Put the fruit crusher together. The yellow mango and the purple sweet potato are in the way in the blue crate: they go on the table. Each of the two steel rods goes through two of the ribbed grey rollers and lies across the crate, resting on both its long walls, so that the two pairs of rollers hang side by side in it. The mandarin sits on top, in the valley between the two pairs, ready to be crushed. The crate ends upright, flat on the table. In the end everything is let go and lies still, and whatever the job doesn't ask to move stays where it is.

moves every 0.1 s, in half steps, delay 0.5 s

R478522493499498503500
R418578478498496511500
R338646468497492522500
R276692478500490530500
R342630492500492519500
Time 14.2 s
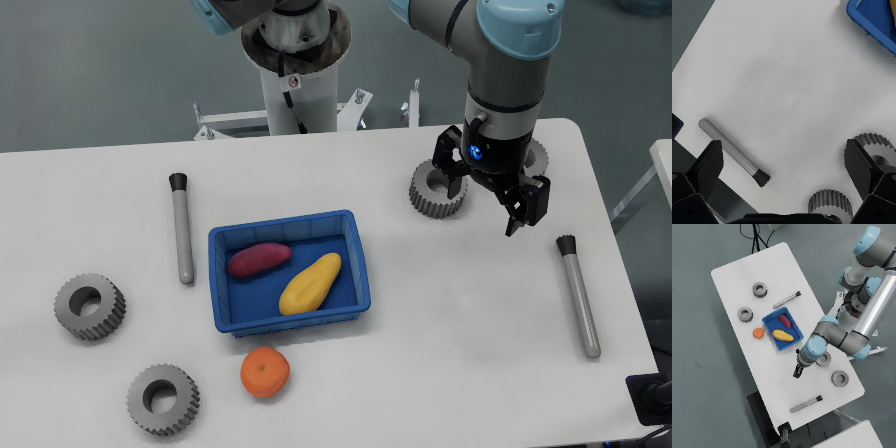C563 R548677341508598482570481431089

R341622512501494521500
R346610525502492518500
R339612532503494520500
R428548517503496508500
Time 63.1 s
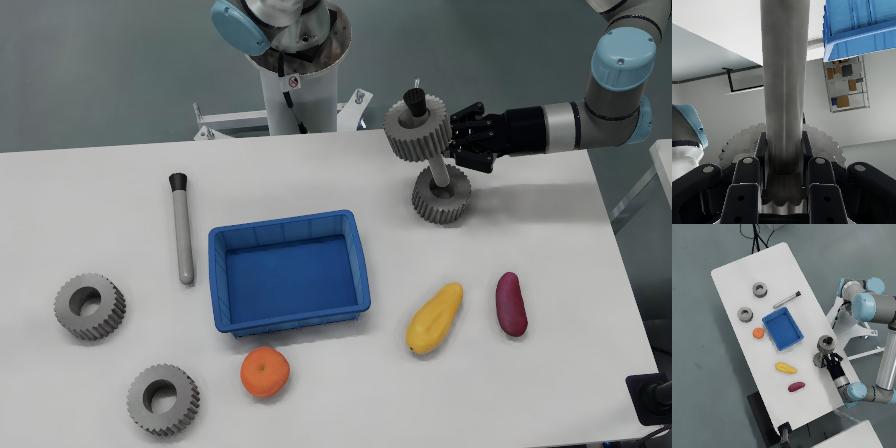C563 R536702388402519498502518598025

R501510502500498489490
R502520499500498487490
R505524496499500492490
R505530496498502494490
R505532496
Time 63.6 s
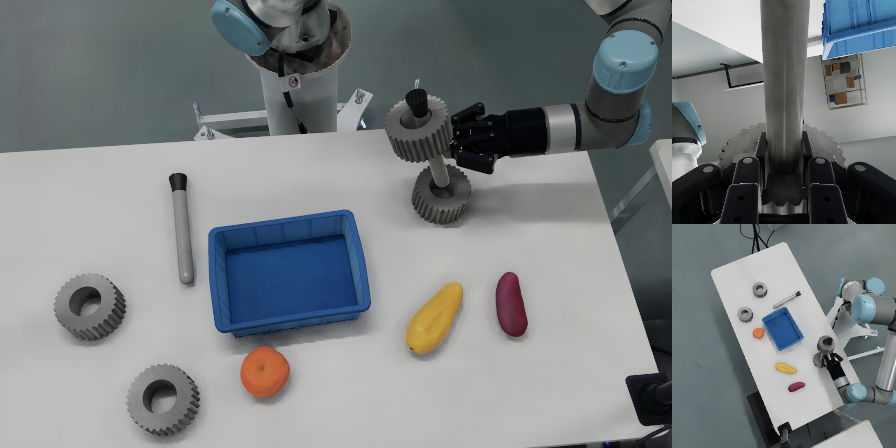C563 R536702388402518498501517599025

R504534499498502494490
R504530499
R504530499498502494490
R503530497498502494490
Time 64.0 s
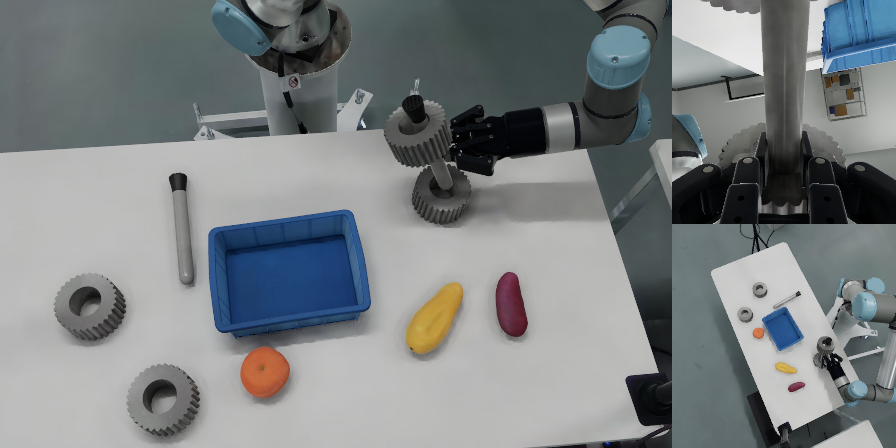C563 R537706387403524497501517599025

R503532497498504494490
R504534499500504494490
R506534498500504494490
R506530498
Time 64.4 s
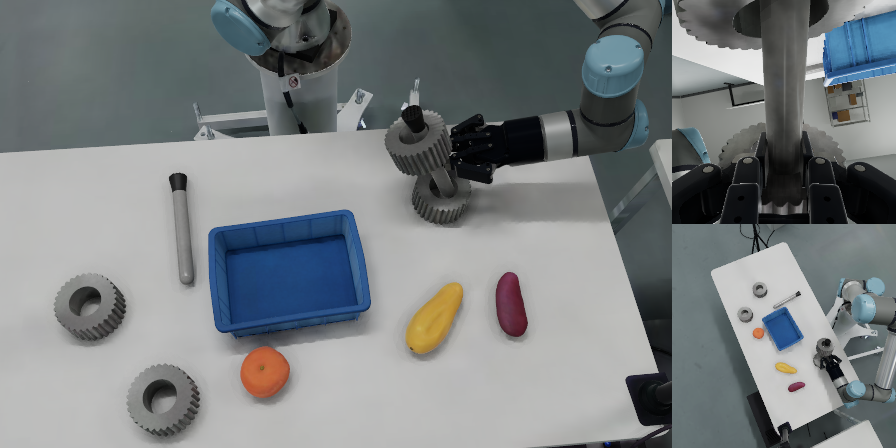C563 R538711387404526497502518598025

R494518502497506486490
R500500500500500500490
R500500500500500500490
R511498494500498506490
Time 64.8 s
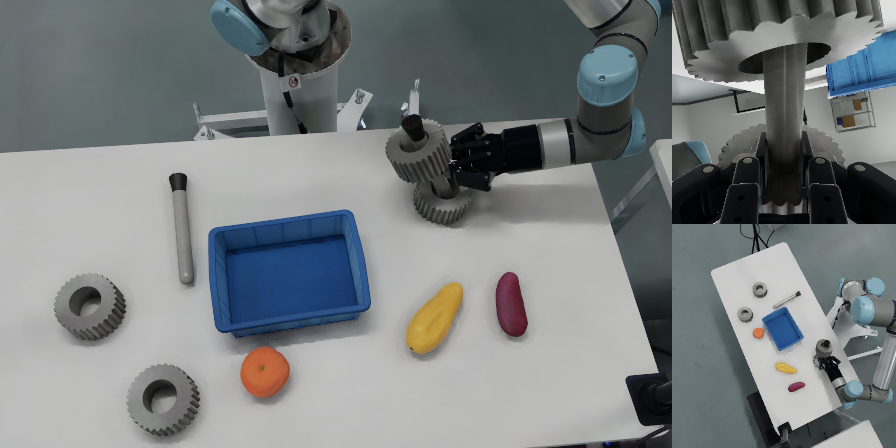C563 R539716387404529499505519598025

R511504494
R508500497
hold
hold
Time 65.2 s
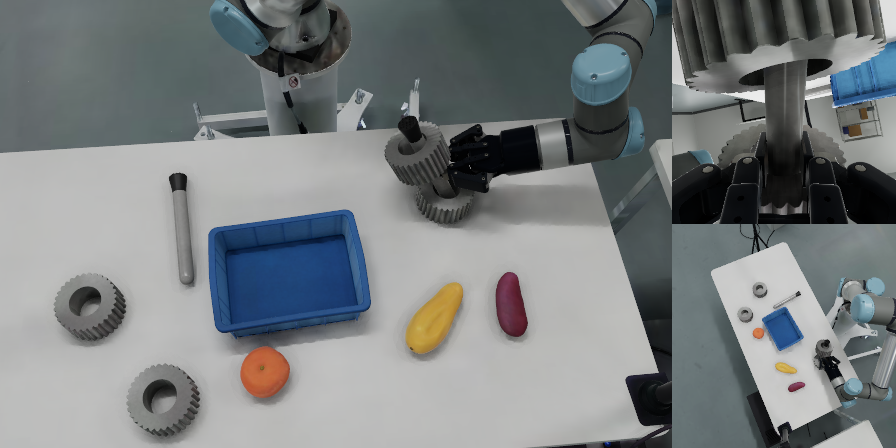C563 R539718387406533500507519598025

hold
hold
hold
hold
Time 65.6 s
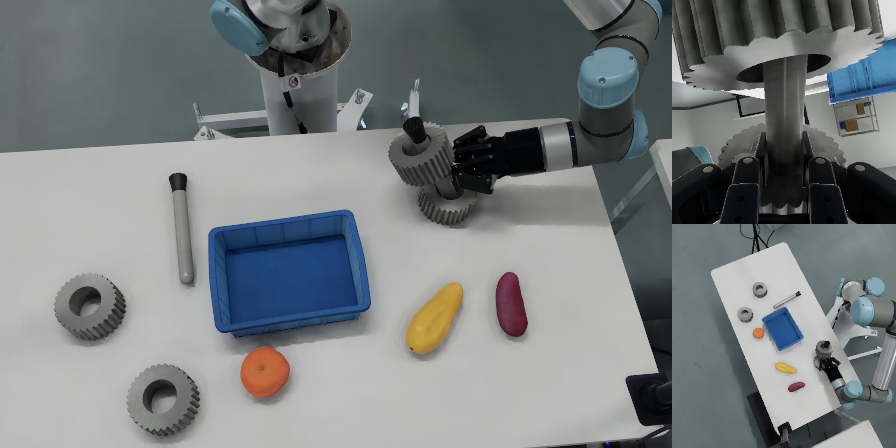C563 R540718386405532500506519598025

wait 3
R502496499503496508490
R504494499503492516490
R505494496504494518490
R505496496505498513490
R505498496505500509490
R504498499505500509490
R502498499502500506490
R502502499
R502504499
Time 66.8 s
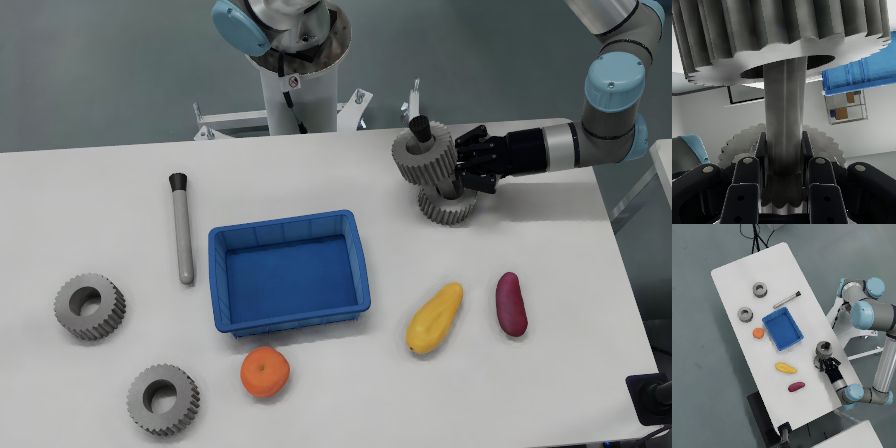C563 R541717386403524497501518598025

R502506499
R502506499
R502506499
R501504497
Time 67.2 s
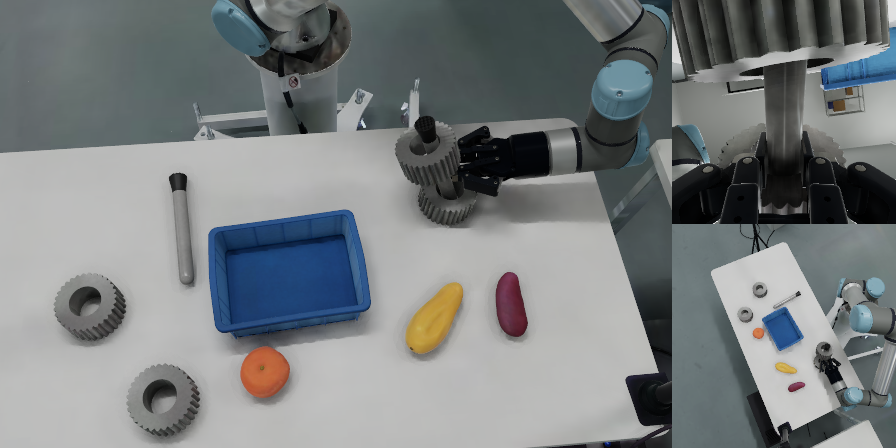C563 R542717386402520497500515599025

R499502498
hold
hold
hold
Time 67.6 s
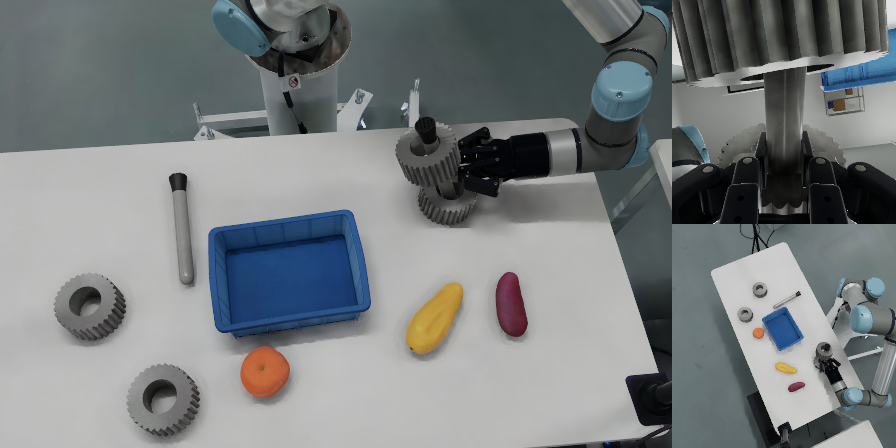C563 R542717386402520497500516599025

hold
R498506501496502489490
R494512502492504477490
R487508507492510467490
R481502511494514464490
R479504514495516462490
R479506514495516462490
R479506514496514465490
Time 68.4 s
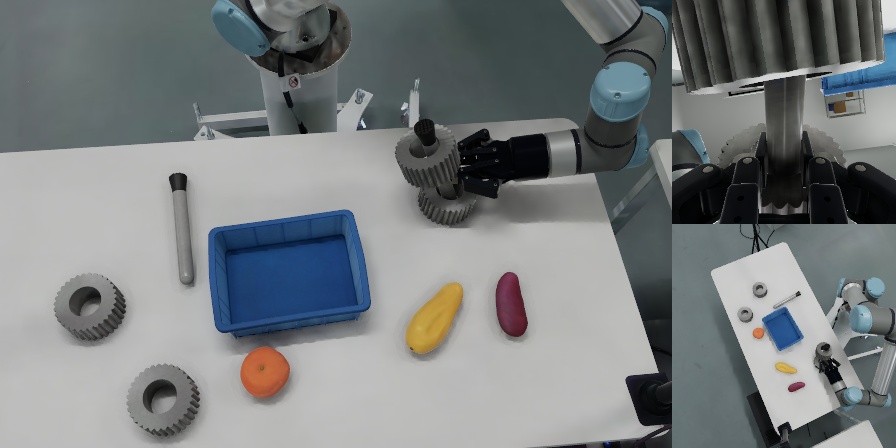C563 R542718386402521497501516599025

R478506514499514466490
R478508516499512466490
R479508514499510466490
R482510515499510466490
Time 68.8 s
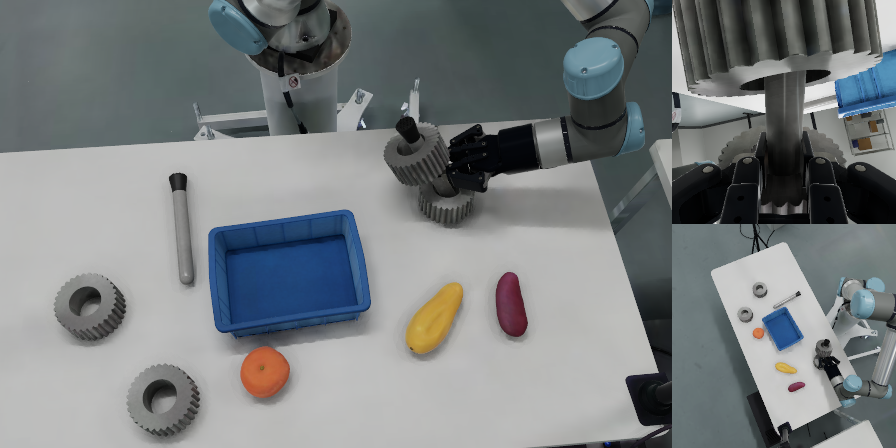C563 R538719387410544503513520597025

R483510512499510466490
R484510514501510466490
R486510514501508466490
R484512514502506463490
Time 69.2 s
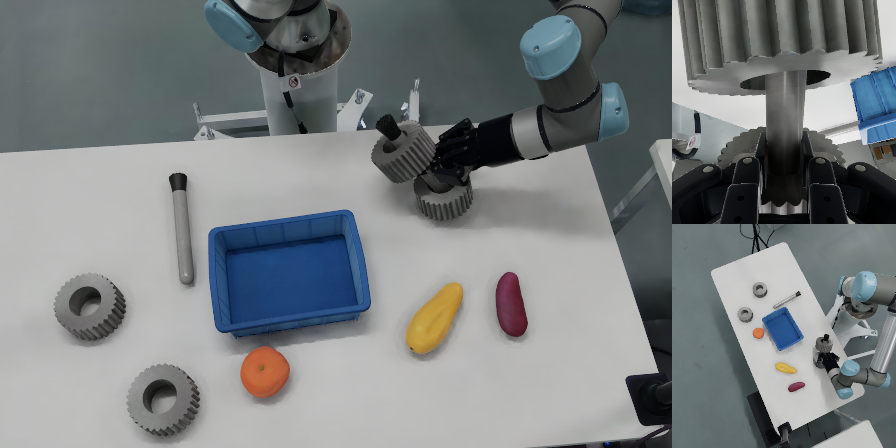C563 R534720389422562509525518595025

R481514513500506464490
R481516513501506461490
R481518513502506463490
R483518512498504465490
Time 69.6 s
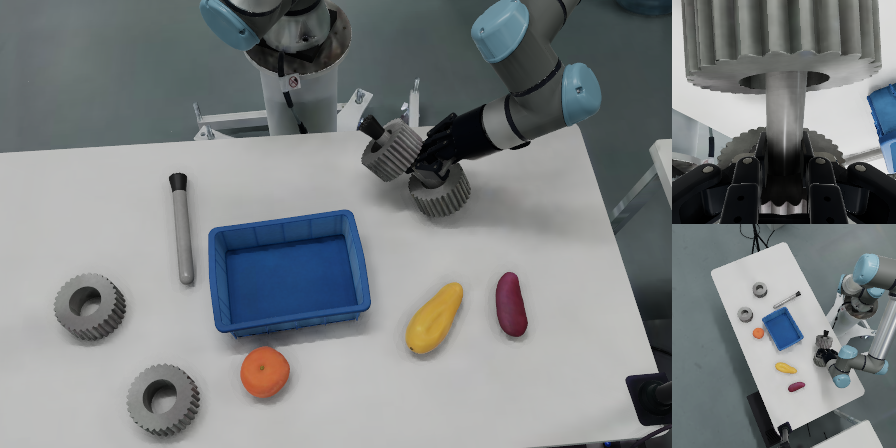C563 R531721391438577512534513593025

R485518512492502467490
R487516511489500468490
R488514508489500468490
R482512509493500481490
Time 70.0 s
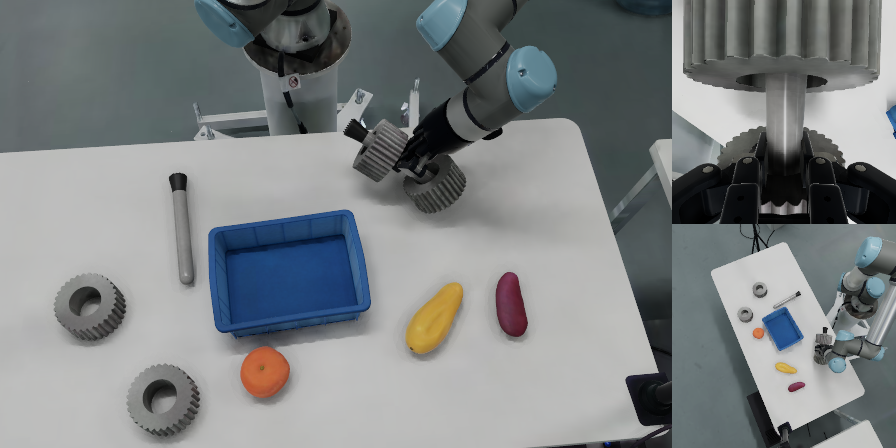C563 R527724393457589514539504592025

R476512511498500494490
R473512514
R480510509
R500500500502500506490
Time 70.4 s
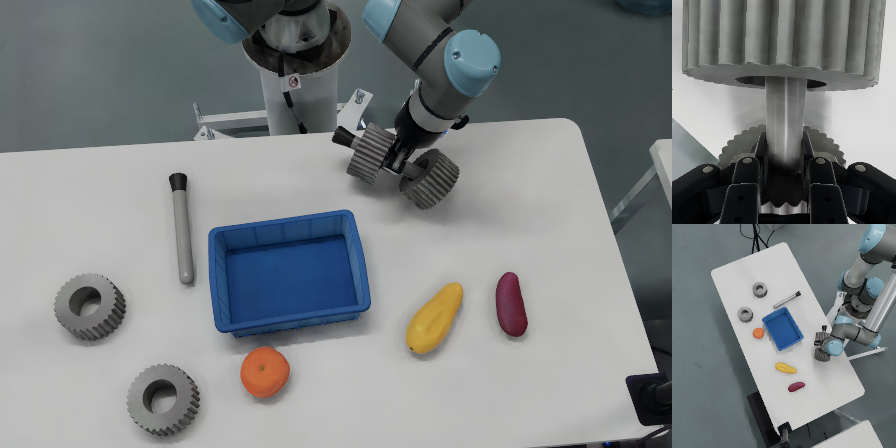C563 R524727395477597510540500591025

R518492491503500509490
R529488487505500513490
R524492489506500511490
R526496489505500509490
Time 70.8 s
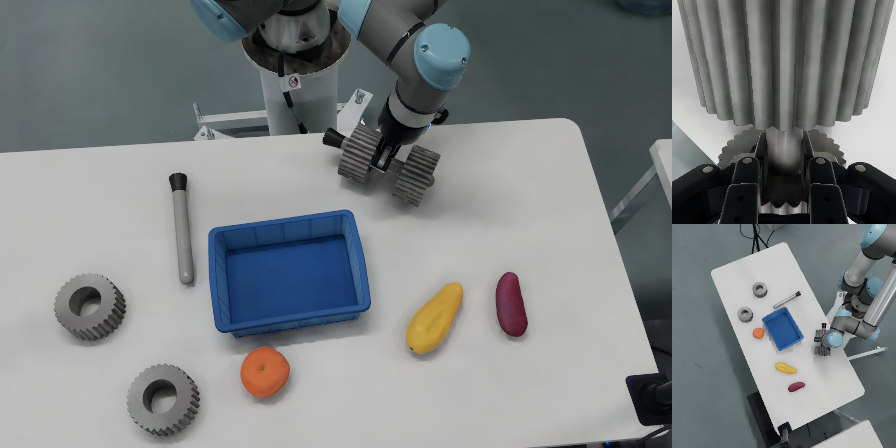C563 R519730397482598509540499591025

R526498489502500506490
R500500500500500500490
R500500500
hold
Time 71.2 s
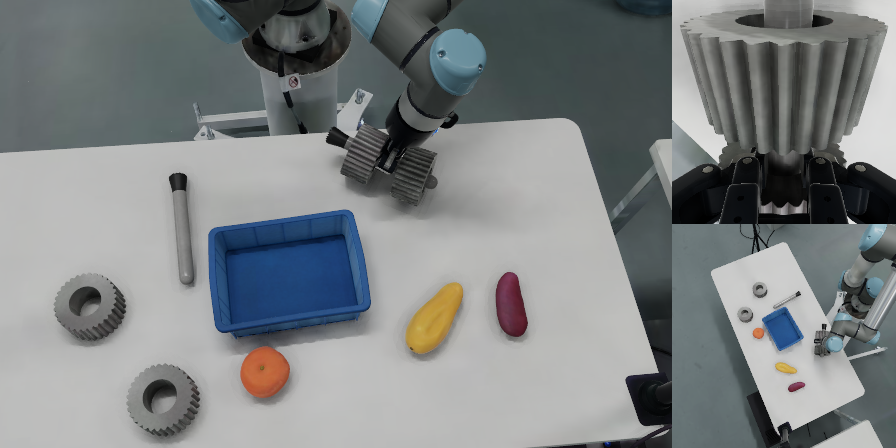C563 R522729396476596511541500591025

hold
hold
hold
hold
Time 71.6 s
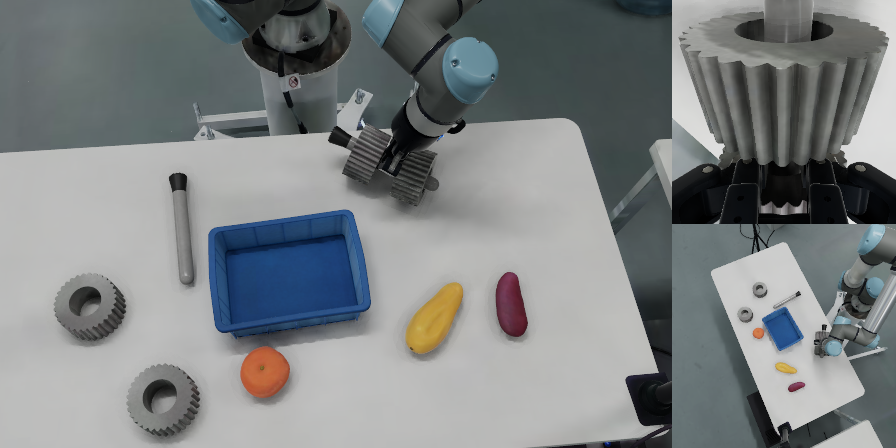C563 R522729395473595513541499591025

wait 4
R502502499495500493490
R502506499492500484490
R506508498489500476490
R508510497489500474490
R509506497492500484490
R509502497497500492490
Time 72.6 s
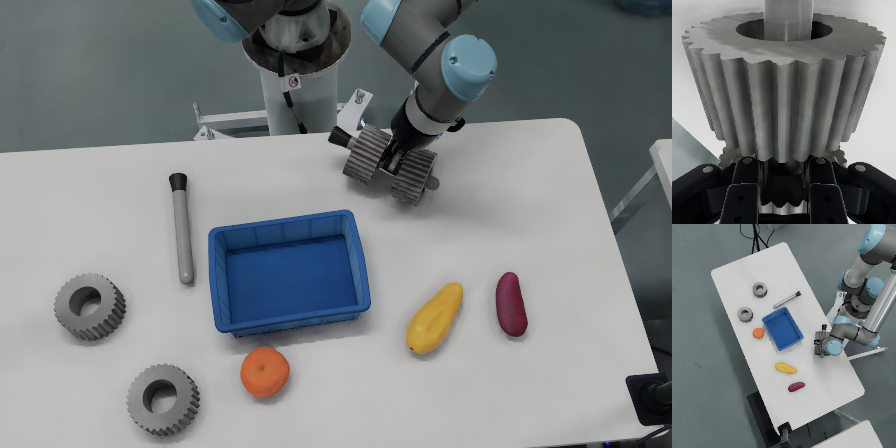C563 R522728395474596512541499591025

R508492497501500502490
R504486499
R500476500
R502470499501500502490
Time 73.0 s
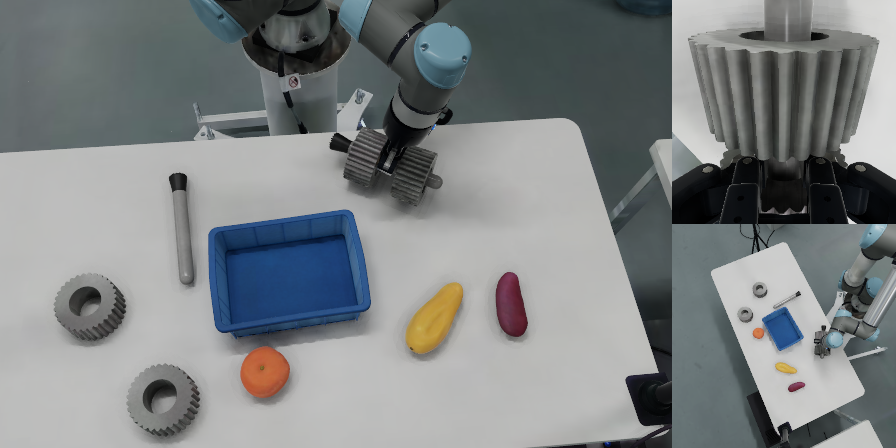C563 R523730395486599507540500591025

R502466499
R502466499501500504490
R500466500
R502466499
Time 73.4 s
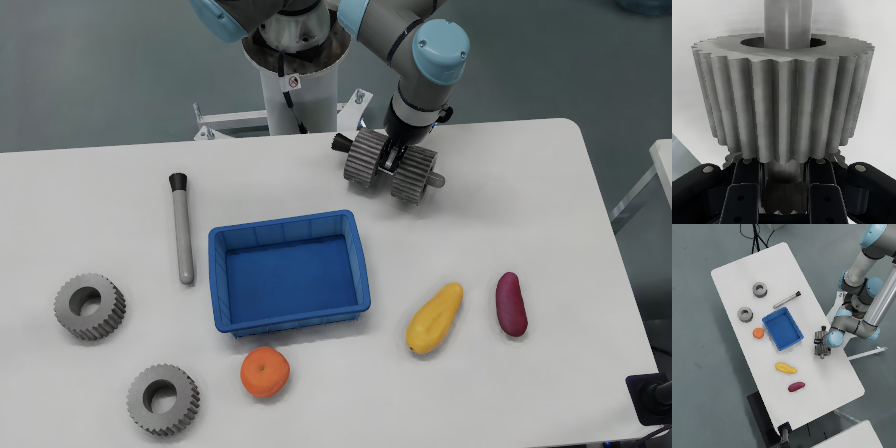C563 R524728395488599505540500592025

R502466499
R502466499
R502466499
R502466499
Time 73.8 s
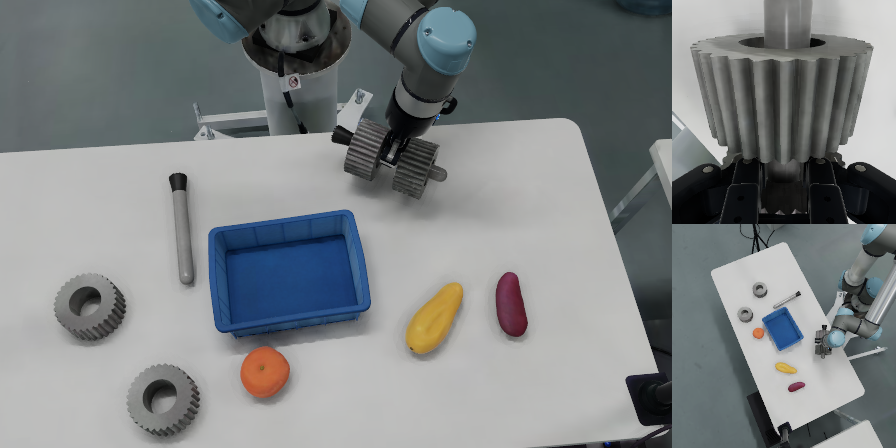C563 R524723395486599506540500592025

R502466499
R502466499
R502478499
R502490499
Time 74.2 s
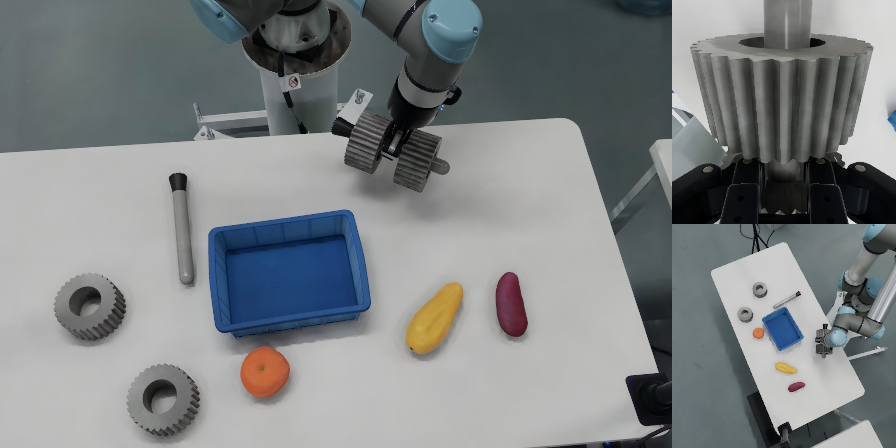C563 R524717395486599506540500592025

hold
hold
hold
R496496478500514500490
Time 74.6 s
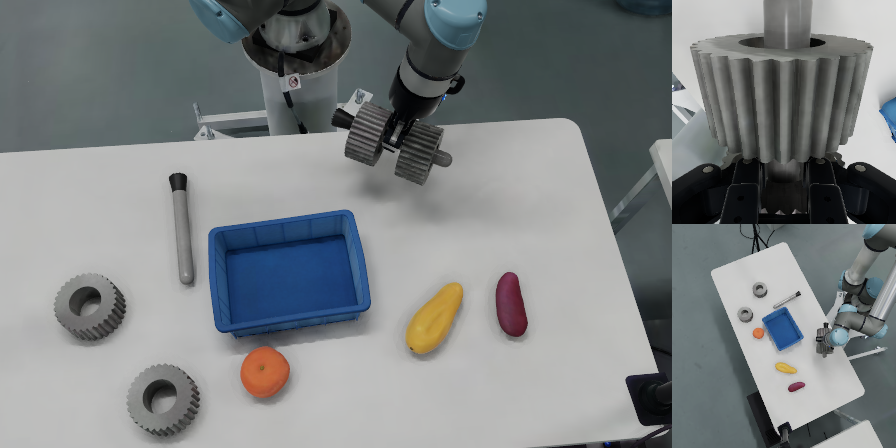C563 R524711394486599506540500592025

R481484422500546500490
R448476347502586499490
R403476293502616499490
R362488279503626501490
R347498310503612501490
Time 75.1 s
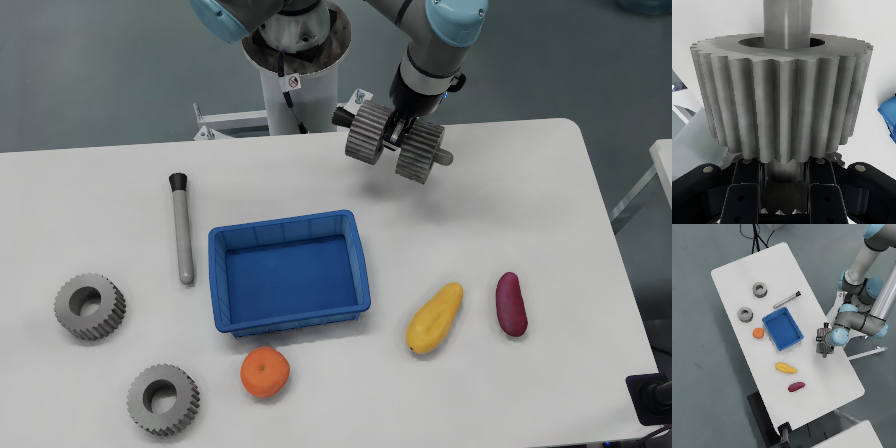C563 R524710394486599506540500592025

R380506373503576501490
R439506443502534499490
R485504488500508500490
hold
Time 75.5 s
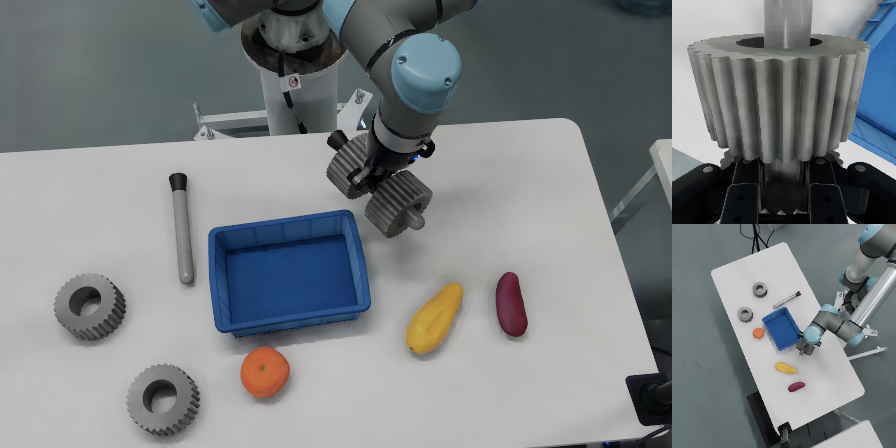C563 R513706366491599513582500557025

hold
hold
hold
R500512500
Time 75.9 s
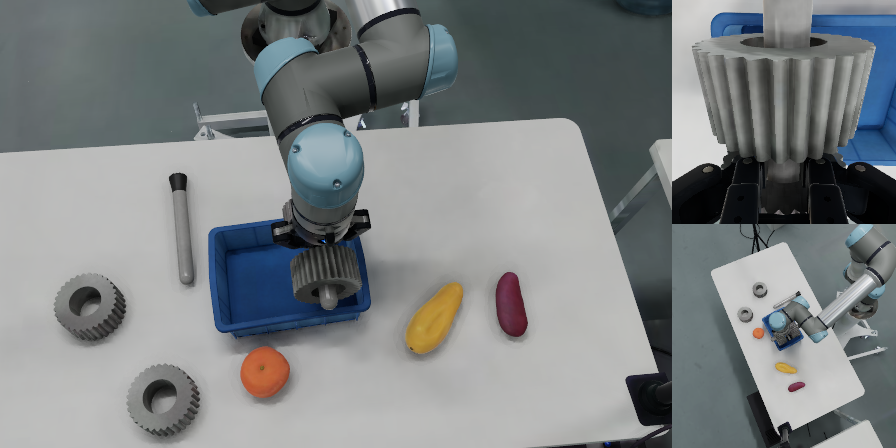C563 R495706345497599516599500517025

R500524500
R500534500
R500536500
R500536500
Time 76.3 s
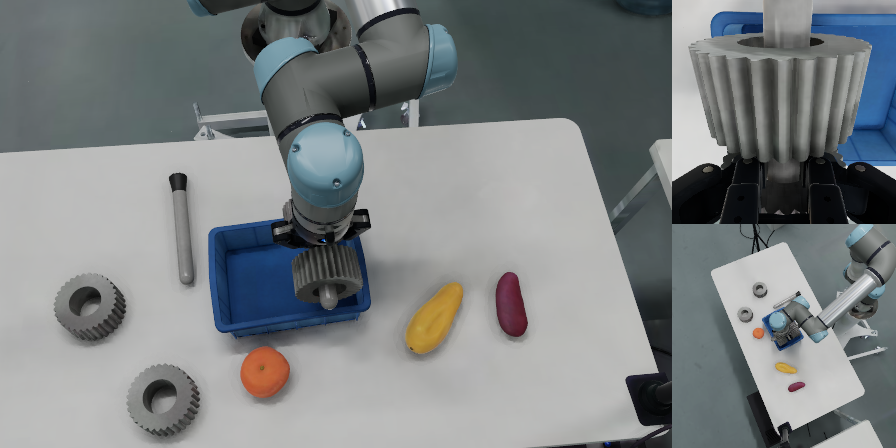C563 R495706345497599516599500517025

R500524500
R498524501
R498528501
R498538501
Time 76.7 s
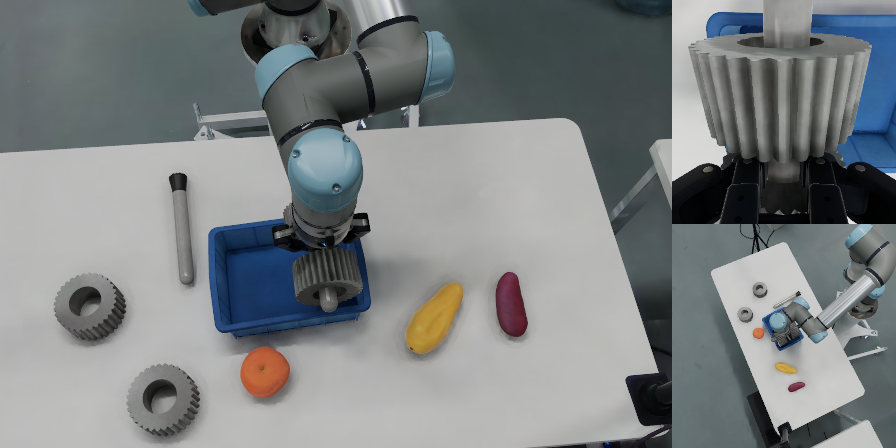C563 R495710345497599516599500517025

R500538500
R500536500
R498528501
R498522501
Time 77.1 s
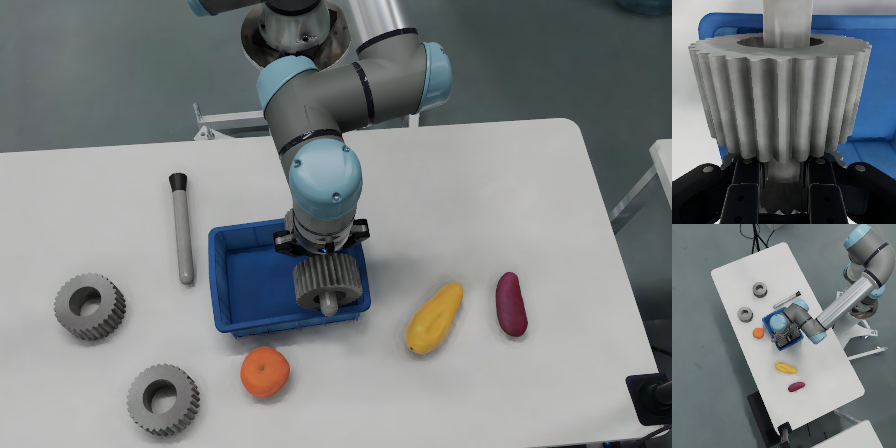C563 R495714345497599516599500517025

R498512501
R498508501
R498504501503500501517
R498504501503500501517
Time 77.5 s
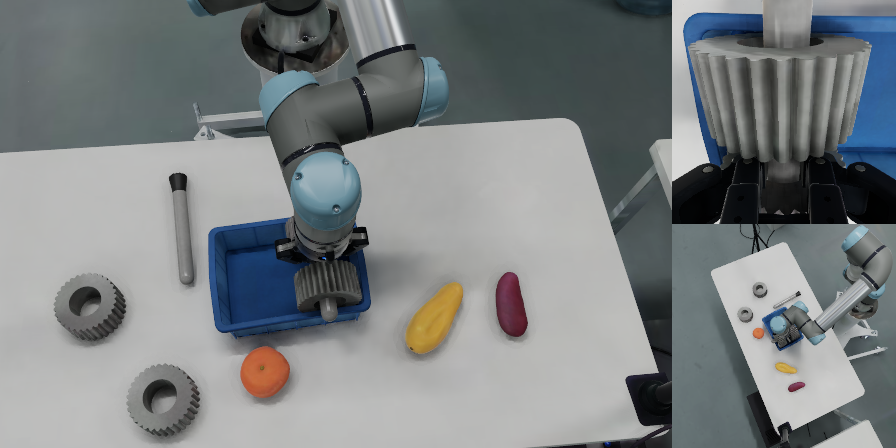C563 R495720345497599516599500517025

R500502500500500500517
R500502500500502500510
R501488502
R501474502
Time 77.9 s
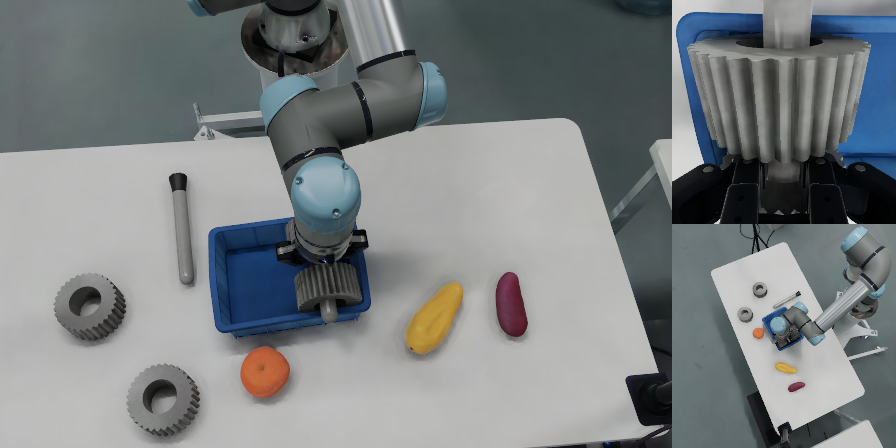C563 R495722345497599516599500517025

R501466502
R500466500
R502470499
R500472500
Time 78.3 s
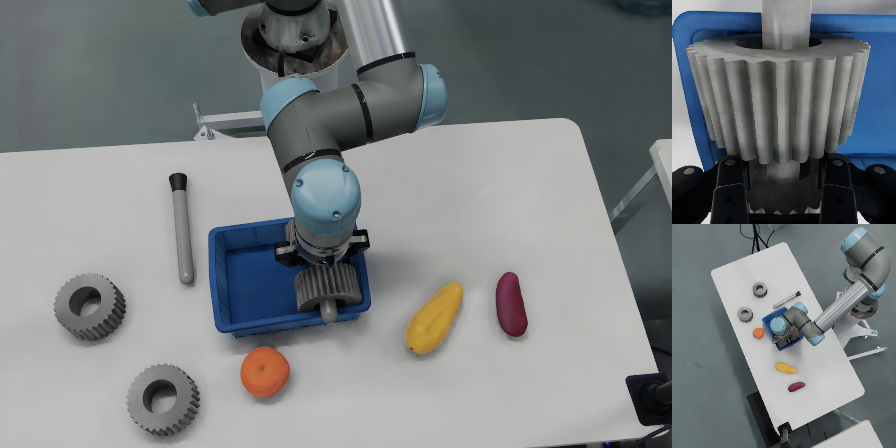C563 R495723345497599516599500517042

R502468499
R501466502
R503464501
R503472501
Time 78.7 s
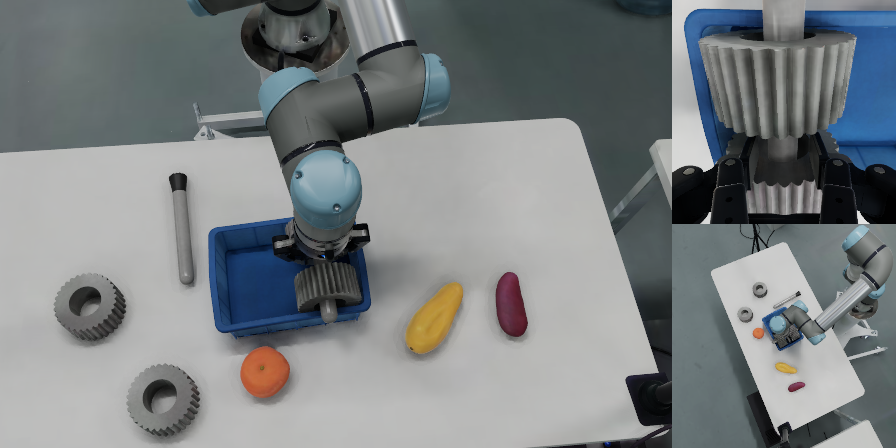C563 R494717345497599517599500516042

R503470497499500498506
R503470497499498498506
R503476497500498500505
R499490498
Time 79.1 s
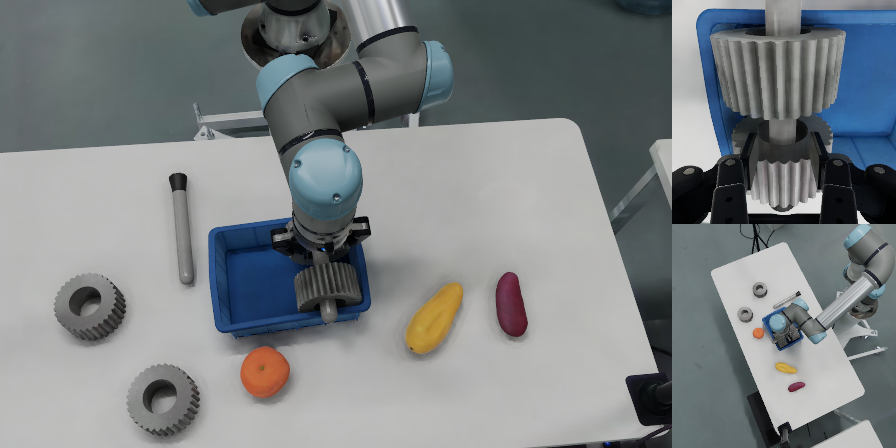C563 R494712345497599517599500516042

R499498498
hold
hold
R472506504
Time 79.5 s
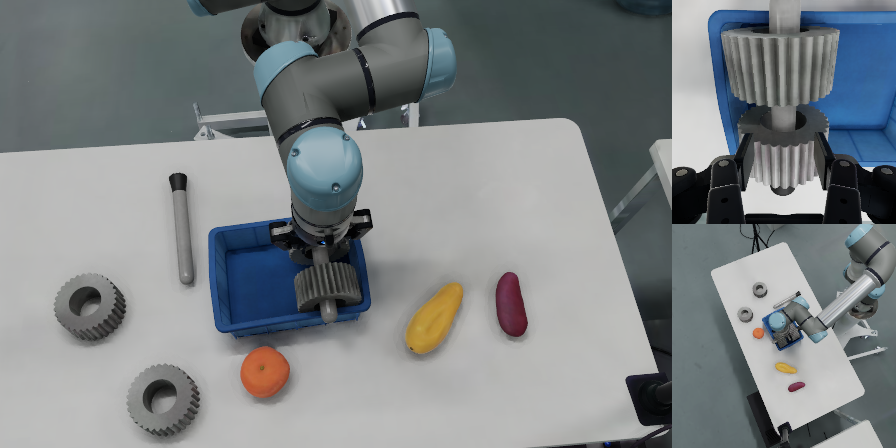C563 R495707345497599517599500516048

R398518517
R303534543497500499500
R240542575
R233544603
R275538612
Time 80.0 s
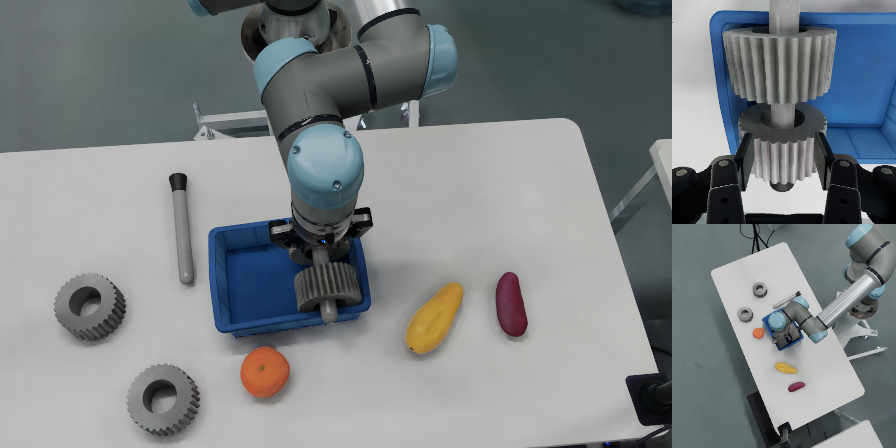C563 R494706345497599517599500517048

R352526586
R434510542
R484502510
hold
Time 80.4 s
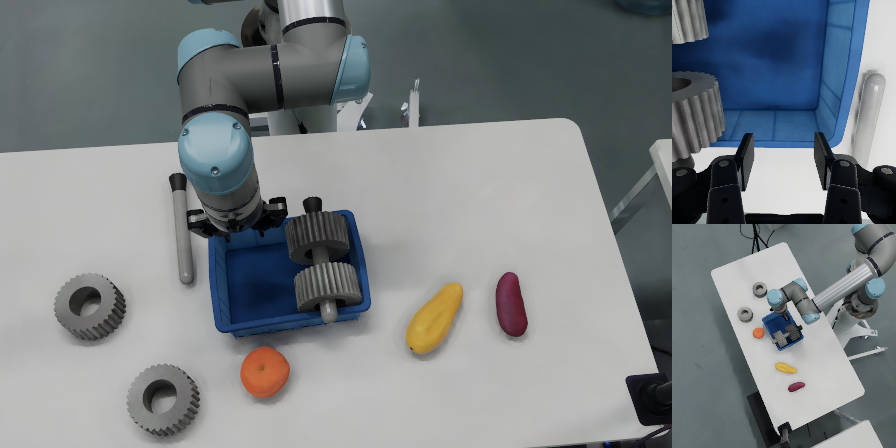C563 R459712354497599516599500517048

hold
hold
R499510498496500499500
R499522498491500499500
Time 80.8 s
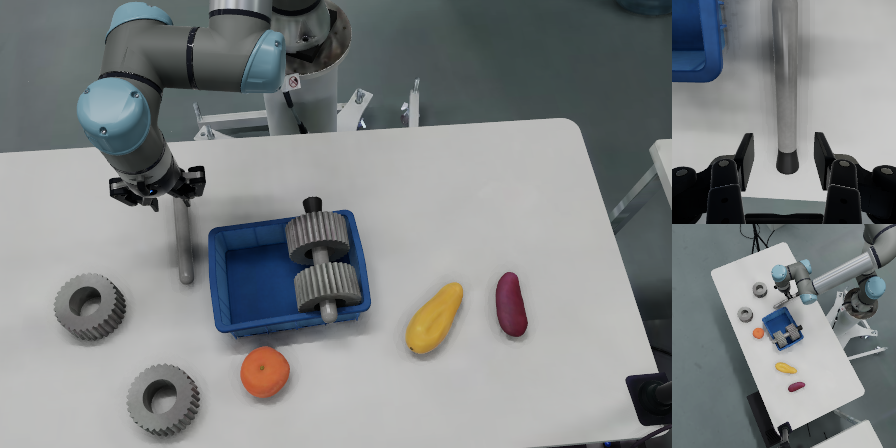C563 R434717368498599516599500517048

R500532500489498498500
R501532502489498498500
R501520502493498498500
R500520500491500499500
R500524500490498497500
R500532500486498496500
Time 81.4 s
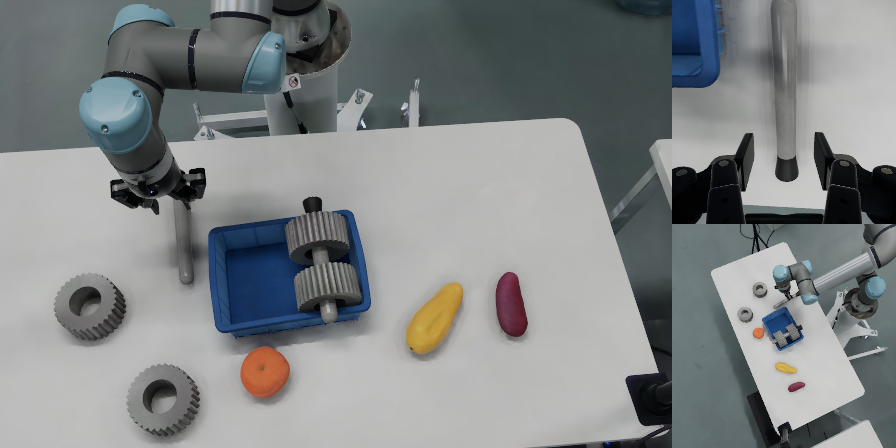C563 R434719367498599513599500517048

R500532500489498498500
R500534500493500498500
R501536502
R501536502
